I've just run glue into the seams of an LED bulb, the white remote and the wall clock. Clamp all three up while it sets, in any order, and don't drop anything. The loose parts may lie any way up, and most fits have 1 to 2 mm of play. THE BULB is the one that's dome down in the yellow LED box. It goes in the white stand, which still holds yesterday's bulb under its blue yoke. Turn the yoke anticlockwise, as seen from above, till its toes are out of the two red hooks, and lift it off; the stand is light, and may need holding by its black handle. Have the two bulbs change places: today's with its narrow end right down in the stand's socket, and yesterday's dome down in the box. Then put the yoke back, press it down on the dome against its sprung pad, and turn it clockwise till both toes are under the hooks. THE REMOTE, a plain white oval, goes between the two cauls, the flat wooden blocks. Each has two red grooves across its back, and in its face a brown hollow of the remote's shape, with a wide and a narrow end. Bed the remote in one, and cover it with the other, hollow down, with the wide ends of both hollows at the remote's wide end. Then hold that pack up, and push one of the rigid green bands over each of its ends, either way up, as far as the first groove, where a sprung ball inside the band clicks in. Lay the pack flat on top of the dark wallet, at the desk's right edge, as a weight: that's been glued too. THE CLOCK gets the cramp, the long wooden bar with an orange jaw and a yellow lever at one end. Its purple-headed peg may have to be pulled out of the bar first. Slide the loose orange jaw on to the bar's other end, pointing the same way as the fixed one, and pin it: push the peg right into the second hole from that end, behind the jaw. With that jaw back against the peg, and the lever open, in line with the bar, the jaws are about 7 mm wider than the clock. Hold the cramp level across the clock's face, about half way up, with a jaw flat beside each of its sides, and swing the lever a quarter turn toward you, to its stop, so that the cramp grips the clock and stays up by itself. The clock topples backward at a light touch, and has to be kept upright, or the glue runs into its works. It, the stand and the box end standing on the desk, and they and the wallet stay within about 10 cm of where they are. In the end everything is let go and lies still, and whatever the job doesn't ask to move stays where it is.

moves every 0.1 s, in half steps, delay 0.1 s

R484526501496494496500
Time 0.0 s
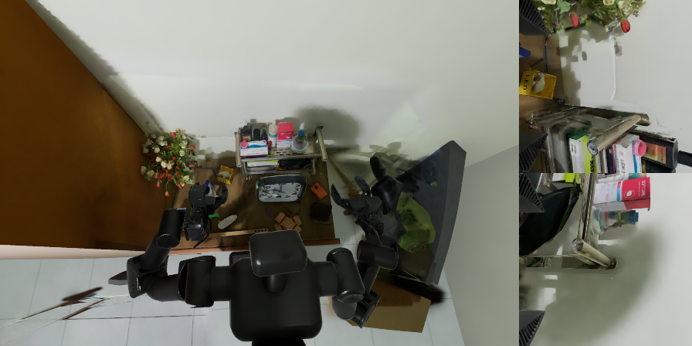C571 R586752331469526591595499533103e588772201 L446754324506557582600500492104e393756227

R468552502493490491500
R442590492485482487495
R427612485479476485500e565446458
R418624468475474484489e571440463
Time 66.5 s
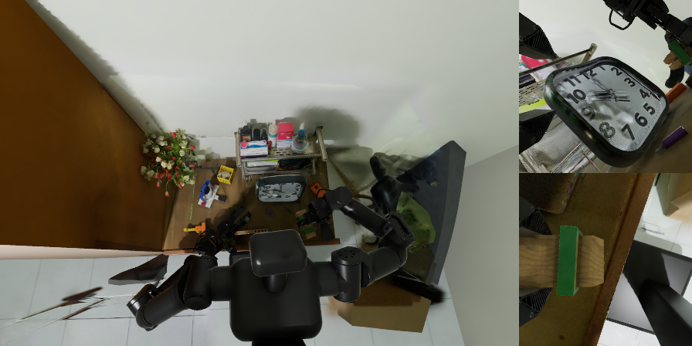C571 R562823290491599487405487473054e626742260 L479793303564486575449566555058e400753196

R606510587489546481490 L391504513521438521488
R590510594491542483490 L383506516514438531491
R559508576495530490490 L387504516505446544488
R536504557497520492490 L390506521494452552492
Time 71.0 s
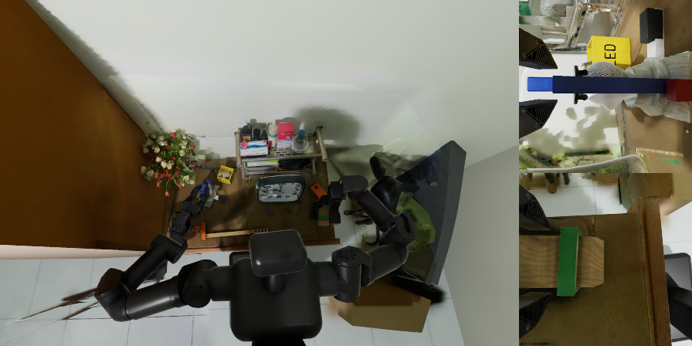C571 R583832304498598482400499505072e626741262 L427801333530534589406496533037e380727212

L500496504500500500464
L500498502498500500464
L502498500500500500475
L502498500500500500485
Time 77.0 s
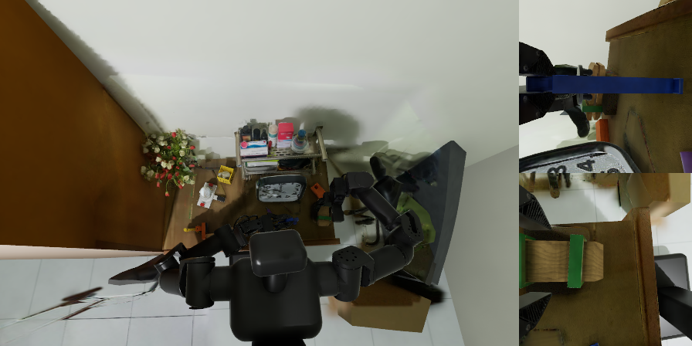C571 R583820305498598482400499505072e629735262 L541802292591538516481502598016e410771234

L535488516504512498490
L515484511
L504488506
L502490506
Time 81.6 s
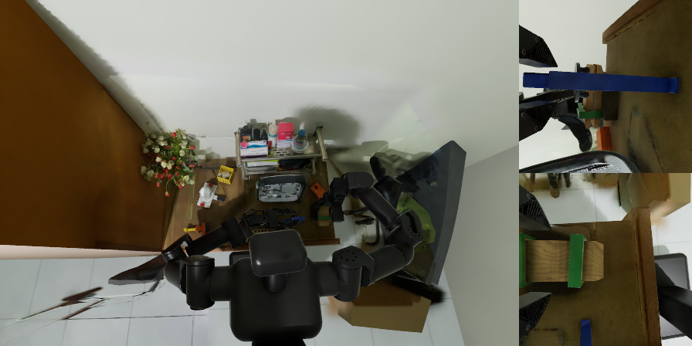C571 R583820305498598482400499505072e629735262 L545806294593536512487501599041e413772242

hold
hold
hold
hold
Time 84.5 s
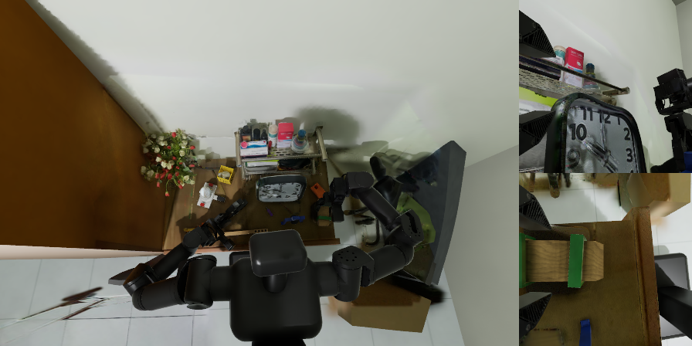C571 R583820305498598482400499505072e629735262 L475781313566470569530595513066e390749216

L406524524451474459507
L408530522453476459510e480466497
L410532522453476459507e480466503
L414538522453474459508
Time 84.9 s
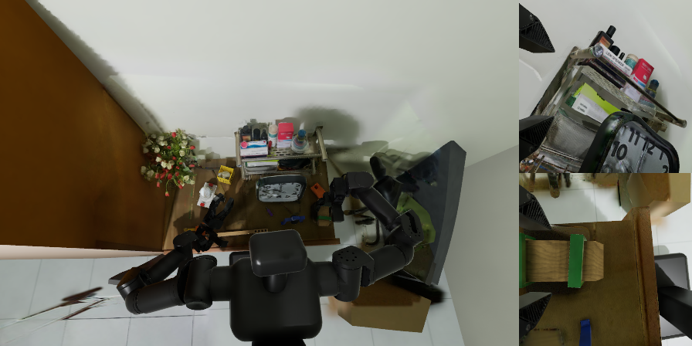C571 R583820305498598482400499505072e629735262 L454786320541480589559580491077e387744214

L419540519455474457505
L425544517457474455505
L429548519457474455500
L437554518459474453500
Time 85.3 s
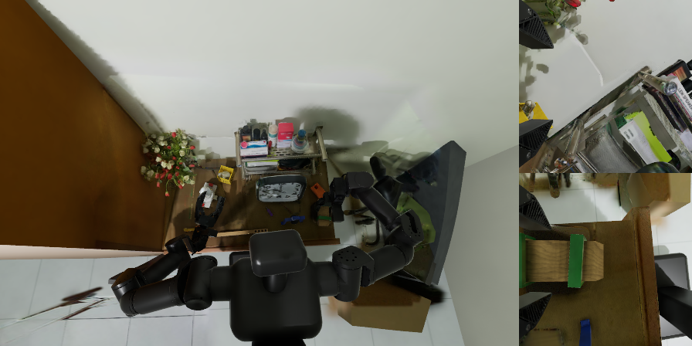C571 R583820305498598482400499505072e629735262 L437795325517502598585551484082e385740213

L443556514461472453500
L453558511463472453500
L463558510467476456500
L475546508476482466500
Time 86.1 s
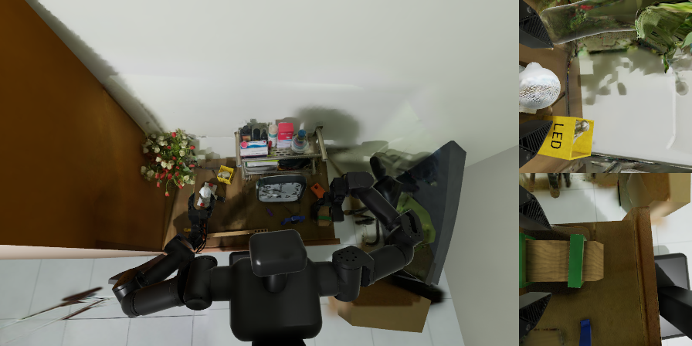C571 R583820305498598482400499505072e629735262 L423812328499533594600505500083e386741212

hold
hold
L503514510498502504500
L505528520495502508500
L502534528498500506500
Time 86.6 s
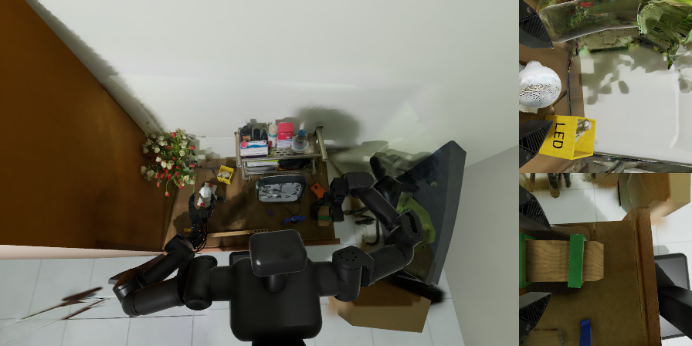C571 R583820305498598482400499505072e629735262 L424815330499535594600508498083e387744213

L502534532500500504500
L500530526
L499524522
L499514512
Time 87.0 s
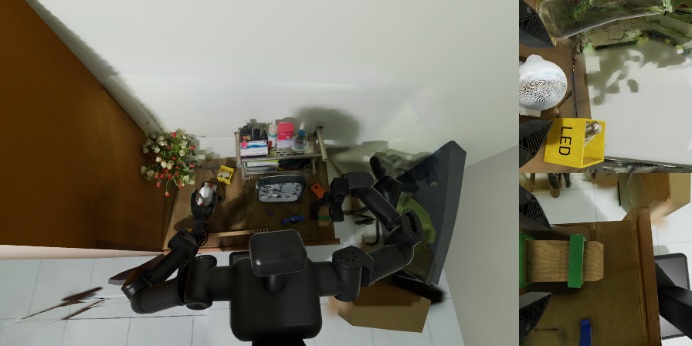C571 R583820305498598482400499505072e629735262 L424821335499535594600510498083e390750213

L500506504
L502502502500500500460
L502502500500500500460
L500502498500500500460
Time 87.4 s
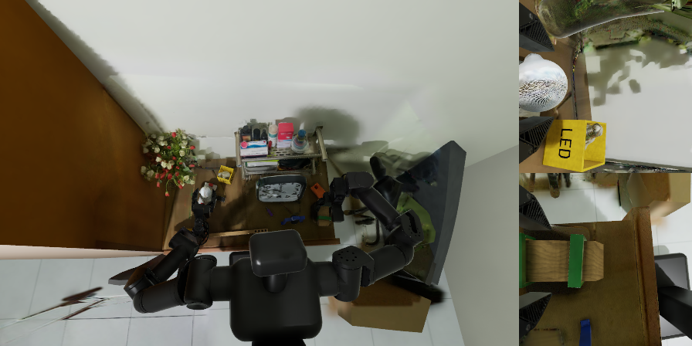C571 R583820305498598482400499505072e629735262 L424822336498535594600510498061e391752214

L500504498500500500460
L500502498500500500460
L500502498500500500460
hold
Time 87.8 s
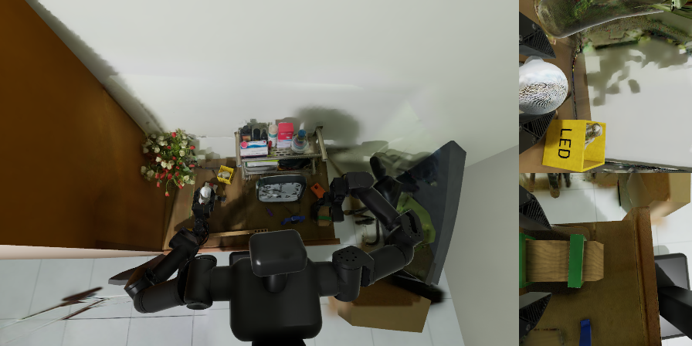C571 R583820305498598482400499505072e629735262 L424822336498535594600510498061e390750214

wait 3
L500476500
L500450500
L504424500
L506416498
L550442473504504500490
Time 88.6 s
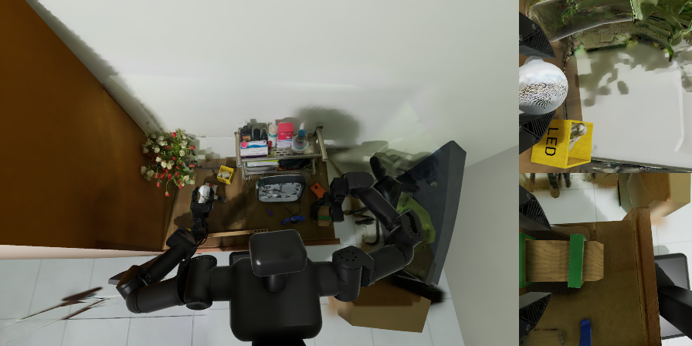C571 R583820305498598482400499505072e629735262 L424810335498535594600509499061e387745214

L590468448506504500490
L613504425480504499490
L617518424458504499490
L608514439448506500490
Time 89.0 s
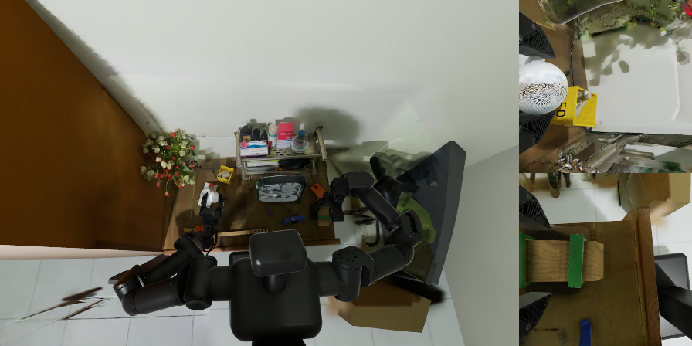C571 R583820305498598482400499505072e629735262 L443811321498549587599511496061e387744215

L595518452440506500490
L578512475440504500490
L567510492440504500490
L554516506442504500490
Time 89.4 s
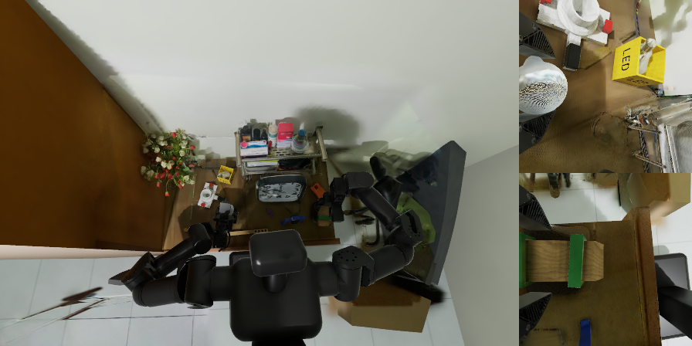C571 R583820305498598482400499505072e629735262 L459821306499586551599508488061e393754227

L547526509440502502490e573558637
L537532515442502502490
L529538516444502502490
L511530517458500503490
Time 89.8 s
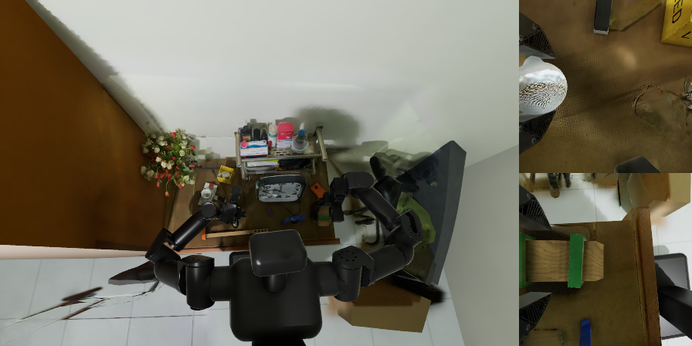C571 R583820305498598482400499505072e629735262 L468830302500600504599500484061e404762250

L499518522474500506490
L501506514488500503490e511482545
L501498512
L499494510
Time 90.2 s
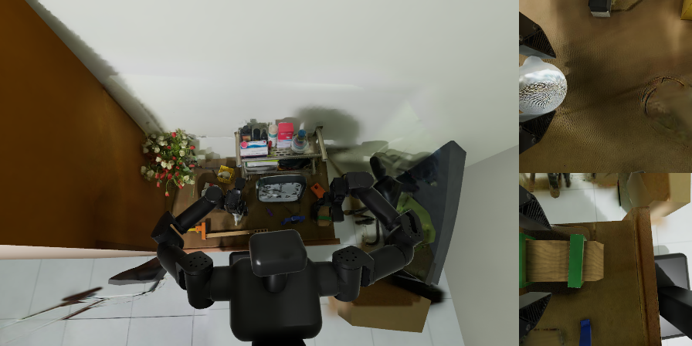C571 R583820305498598482400499505072e629735262 L468833304498600492599501483061e407757263

L498496504
L498498504
L498498504
L500498504
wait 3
L500512500
L500526500
L500528498
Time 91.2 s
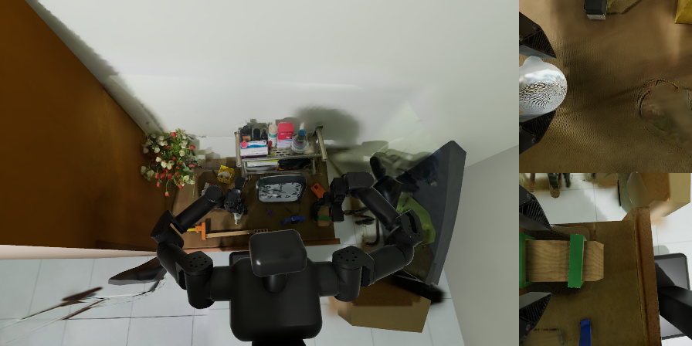C571 R583820305498598482400499505072e629735262 L468835305498600493599501484061e406757264

L502524494e493482516
L502512496e491478515
L492500503
L496500502
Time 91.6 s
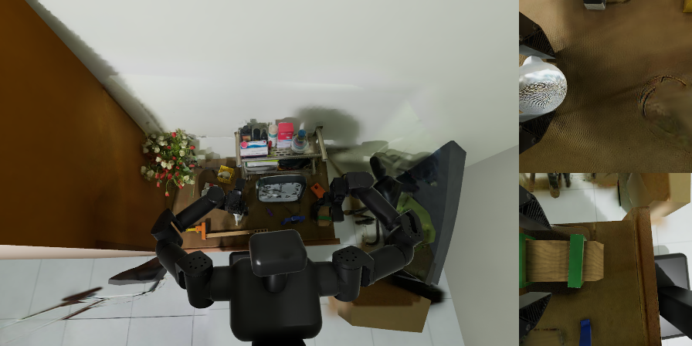C571 R583820305498598482400499505072e629735262 L468838305498600492599500484061e406755265

L498502498
hold
L500500498500500500524
L500500498500500500524
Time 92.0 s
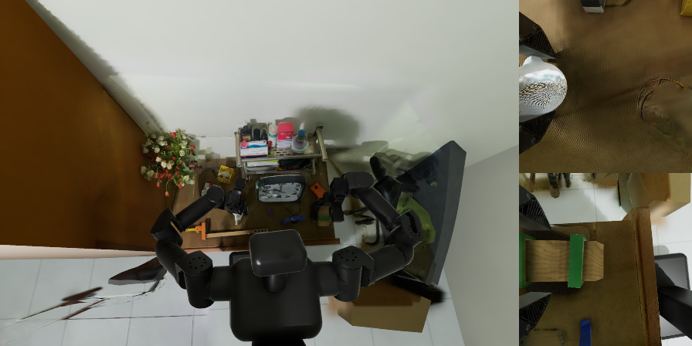C571 R583820305498598482400499505072e629735262 L468838305498600492599501484062e406755265

L500500500500500500521
L500500500500500500509
hold
hold
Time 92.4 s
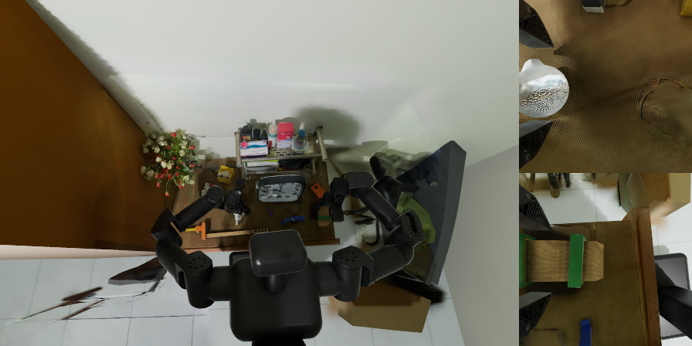C571 R583820305498598482400499505072e629735262 L468838305498600492599501484084e406755265

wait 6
L500472500
L502444500
L514430503521500491500
L526430504539500485500e437458458
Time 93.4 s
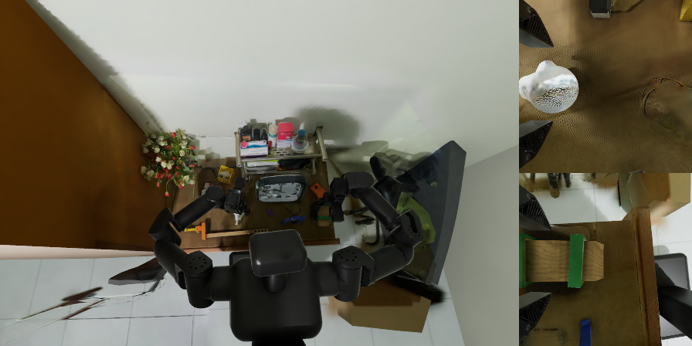C571 R583820305498598482400499505072e629735262 L469829305500600498599500484084e401752262

L531446488552502477500e425460427
L529462488562502474500
L522474477562500474500
L516480473558500474500
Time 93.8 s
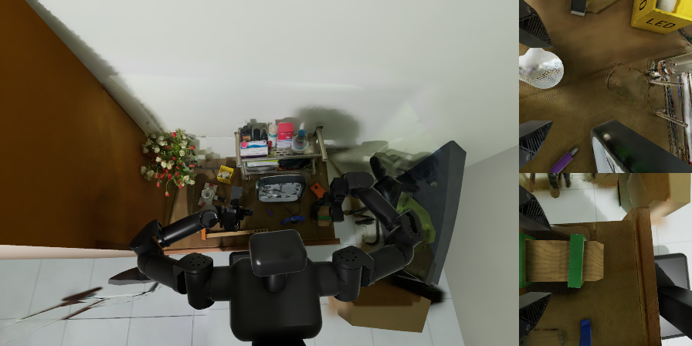C571 R583820305498598482400499505072e629735262 L476818309518588544598490482084e390746247

L506486474556500474500
L496494476554498476500
L481500485556494478500
L468506494556492478500
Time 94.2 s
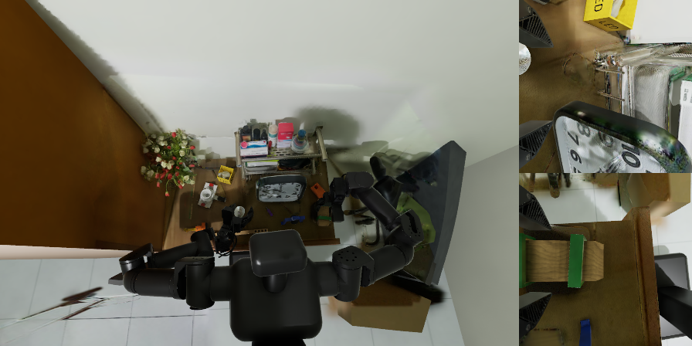C571 R583820305498598482400499505072e629735262 L476810311530552580595481476084e385744230

L444508522553490484495
L425506549553488488495
L410504580540488501495e533548488
L403510594523486514500e520528503
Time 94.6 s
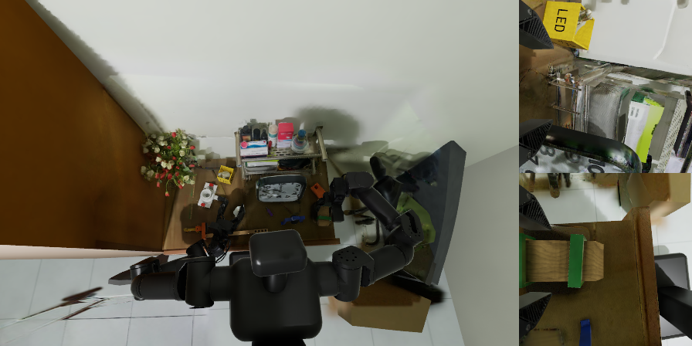C571 R583820305498598482400499505072e629735262 L463810320528517594595482475080e389751225

L411500600511488519500
L427502599503494522500
L448494583503496520500
L464494562501498516500
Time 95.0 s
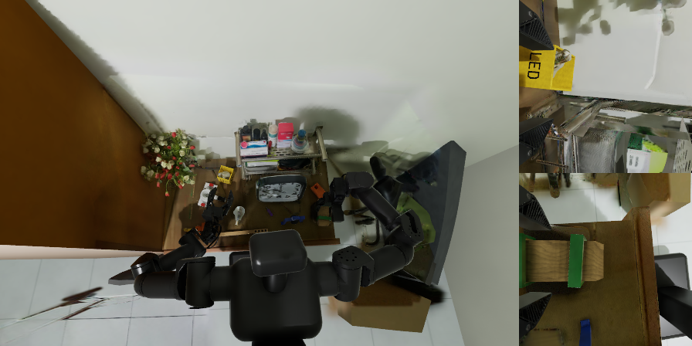C571 R583820305498598482400499505072e629735262 L448811338520516597598497480079e390752228

L486496531499500508500
L493492514
L498498504
hold
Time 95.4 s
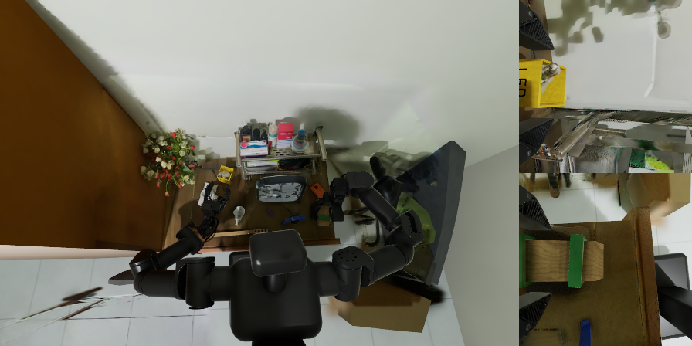C571 R583820305498598482400499505072e629735262 L446811342520518596598500480079e391752228

hold
Le510514475
Le521528449
L498504494e528534438
L497508492e534536436
L499510490e541536433
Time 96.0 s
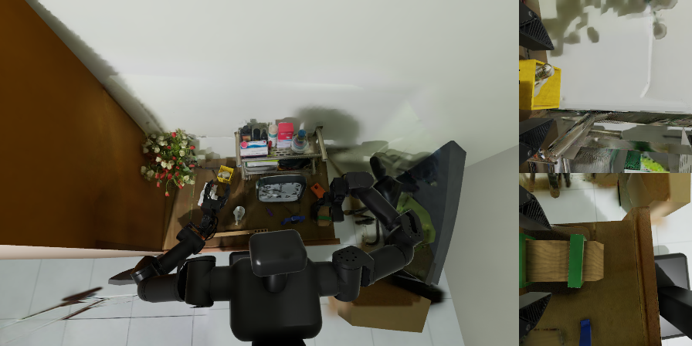C571 R583820305498598482400499505072e629735262 L446809344519515597598500480079e394757221

L499518486e549540427
L491516487e557540428
L485510491e561538428
L480510493e567538432
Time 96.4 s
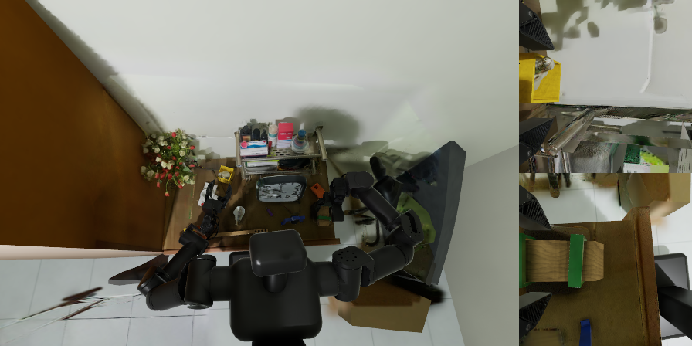C571 R583820305498598482400499505072e629735262 L448810343521516596598500479079e402763213

L480508495e572538437
L480508495e578536441
L482508495e582536447
L482510495
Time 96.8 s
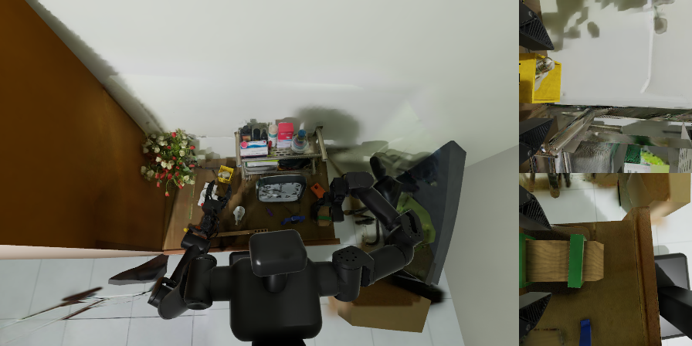C571 R583820305498598482400499505072e629735262 L448810343521516596598500479079e411768205

L484508495
L492506495
L496504498
L496504498
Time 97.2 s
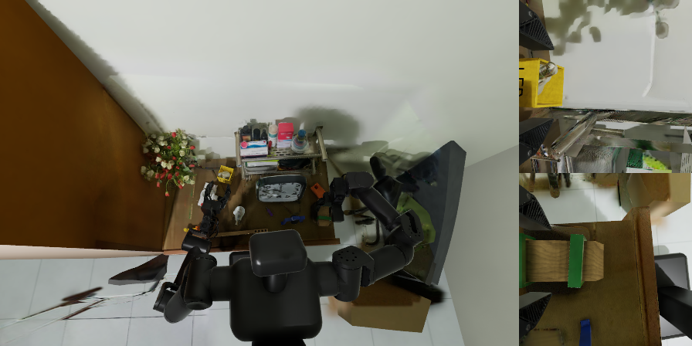C571 R583820305498598482400499505072e629735262 L446811342520517597598500480079e415770202

hold
hold
hold
hold
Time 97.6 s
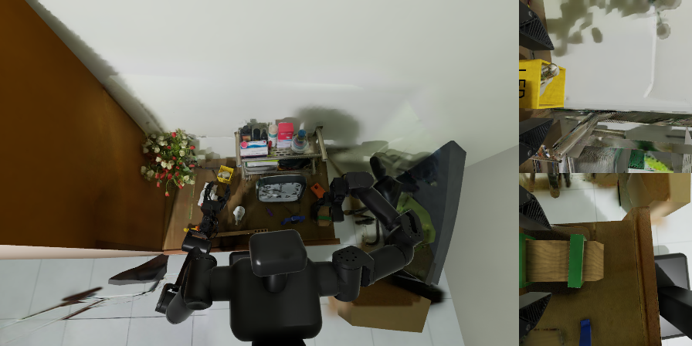C571 R583820305498598482400499505072e629735262 L446811342519517597598500480079e417771202

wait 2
L503506516
L504512530
L505516538
L507516539
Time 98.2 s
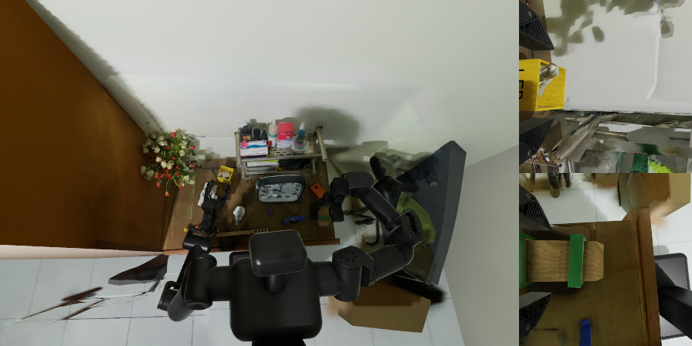C571 R583820305498598482400499505072e629735262 L446813347519518596598500480079e419772205

L508514535
L508512533
L505506518
L503500508
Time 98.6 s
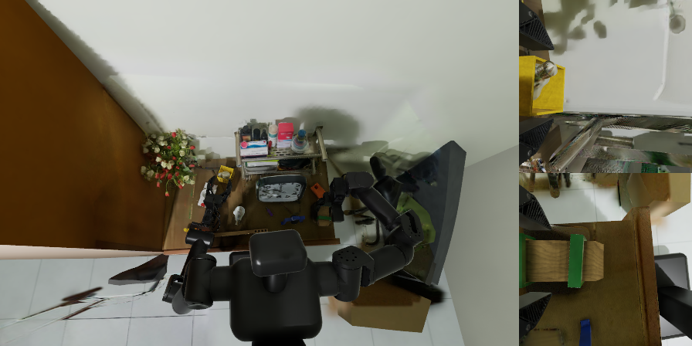C571 R583820305498598482400499505072e629735262 L447816352519518597598500480079e421775210

L502500502500500500460
L502500500500500500460
L502500500500500500460
L502500500500500500460
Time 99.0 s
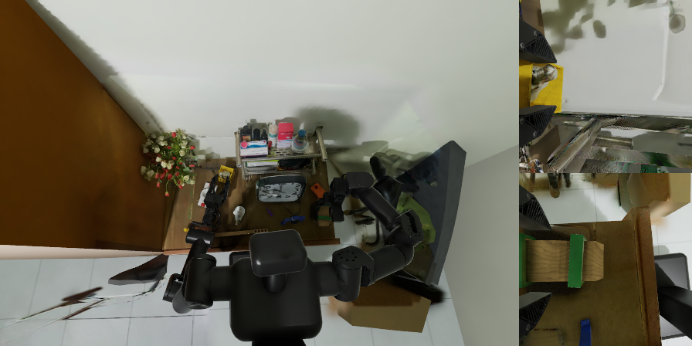C571 R583820305498598482400499505072e629735262 L447816352519518597598500480040e421775211

L500500500500500500461
L500500500500500500473
L500500500500500500489
hold
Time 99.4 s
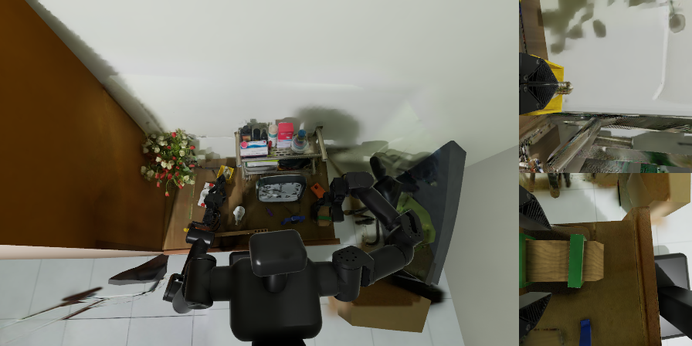C571 R583820305498598482400499505072e629735262 L447816352519518597598500480000e421775211

hold
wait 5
L503498508488498501514
L507496518474496500512
L508488523470498502524
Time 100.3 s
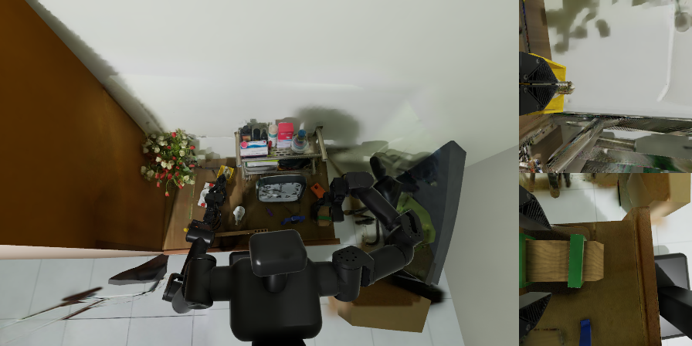C571 R583820305498598482400499505072e629735262 L448817354518527595598498482009e419775213

L506482526470498504517
L506476530470496504523
L508472533474496504516
L507480539486498503514
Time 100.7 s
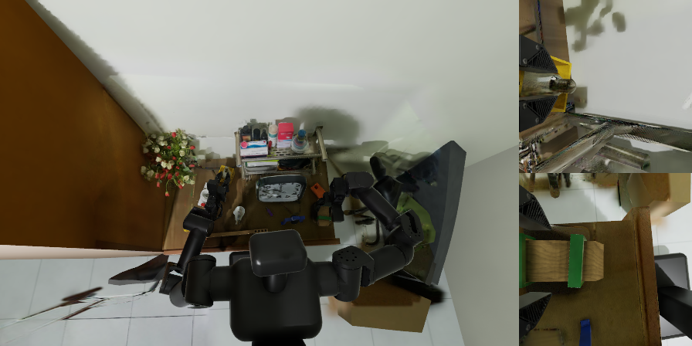C571 R583820305498598482400499505072e629735262 L450817357514551585599497485034e417775221

L505494542494500500507
L506516534
L506520532
L505512518
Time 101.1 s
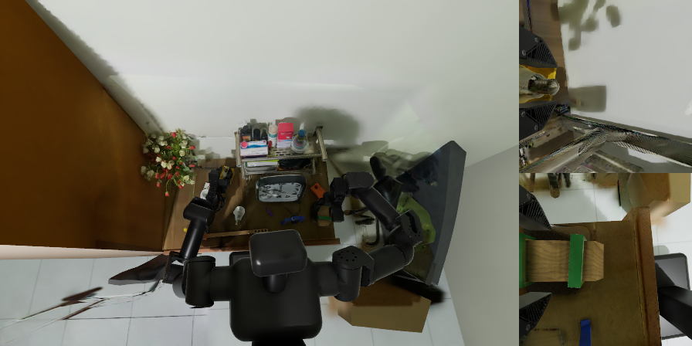C571 R583820305498598482400499505072e629735262 L451818364514553583599496486040e418776229

L502502506
L500502502500500500460
L500502500500500500460
L500502500500500500467
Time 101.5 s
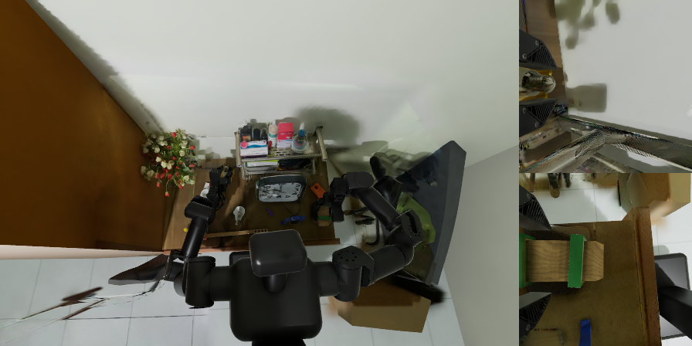C571 R583820305498598482400499505072e629735262 L451818365514553584599496486035e419776231

L500502500500500500467
L500500500500500500467
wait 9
L500500500500500500514
L500500500500500500506
hold
hold
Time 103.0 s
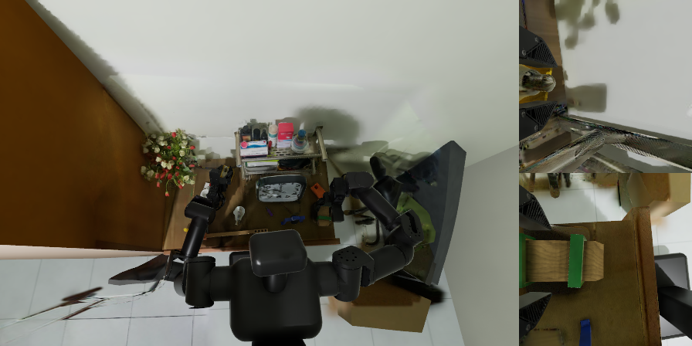C571 R583820305498598482400499505072e629735262 L451818365514553584599496486040e419776231

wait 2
L500494504
L502486506
L502486506
L500490506
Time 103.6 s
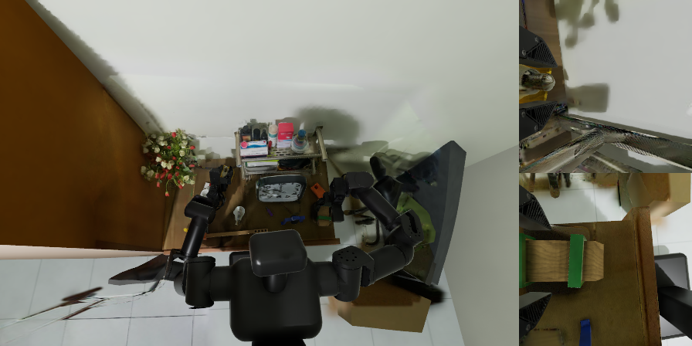C571 R583820305498598482400499505072e629735262 L451817366514553583599496485040e419776231

L498496502500500500460
L498498502500500500460
L498498502502500500470
L500496502502500500470
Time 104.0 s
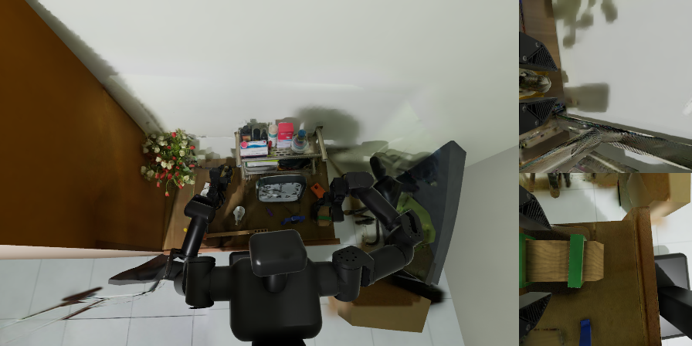C571 R583820305498598482400499505072e629735262 L451817366514553584599496485032e419776232

L500500500500500500470
hold
hold
hold
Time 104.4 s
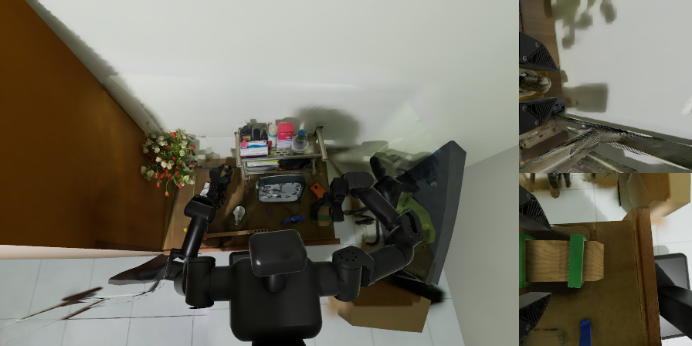C571 R583820305498598482400499505072e629735262 L451817366514553584599496485032e418776232

hold
L496478504
L493456508
L491426511
L493414510
L496404502506500500490
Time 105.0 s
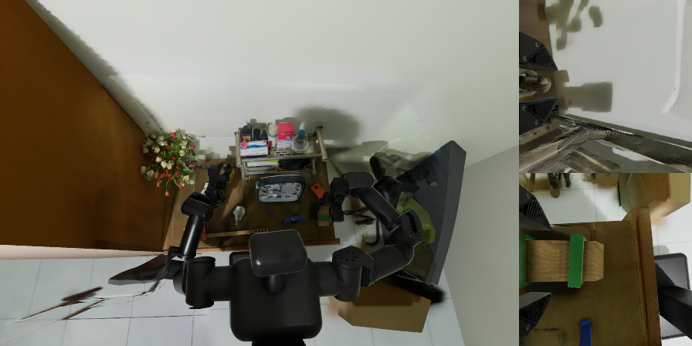C571 R583820305498598482400499505072e629735262 L451806366515554583599496485032e417775232

L494402496508500501490
L488434443522502503490
L481466396538504505490
L486518351535512512490
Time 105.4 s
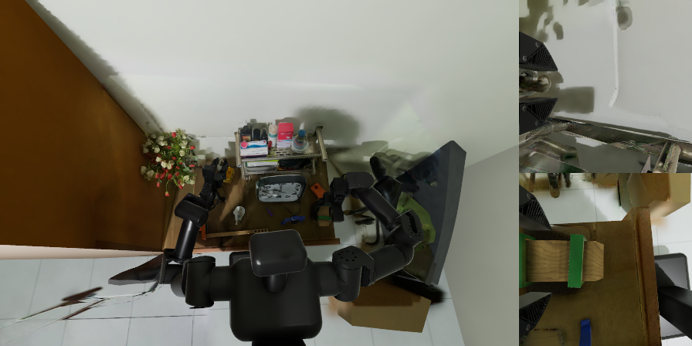C571 R583820305498598482400499505072e629735262 L448787359515536592599501484032e413771221

L489536339533516520490
L491538343534524530490
L492542351533530538490
L493546371527534546490
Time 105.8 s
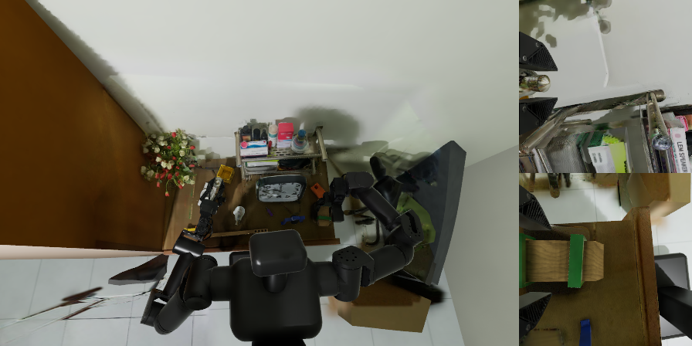C571 R583820305498598482400499505072e629735262 L447787330527509596592528472032e407758192

L495544391521536550490
L496536414516538555490
L497536426510536559490
L500534438506536559490
